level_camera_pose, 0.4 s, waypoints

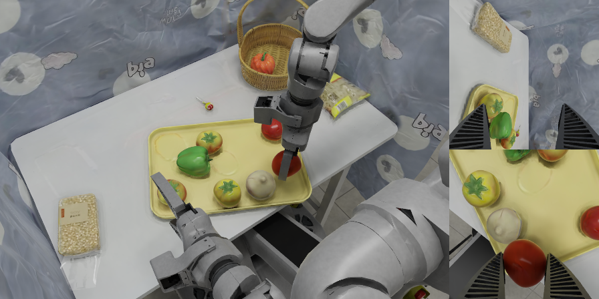R 157 809 569, -1 100 0, 29 0 96, 72. L -120 721 410, -50 38 78, -21 -93 31, 119. Camera 906, 0 80 60, 100 0 0
R539702392499600500529500596072 L470680353450538578479407531119

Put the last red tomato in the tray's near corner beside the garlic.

R542710390500600500528500596067
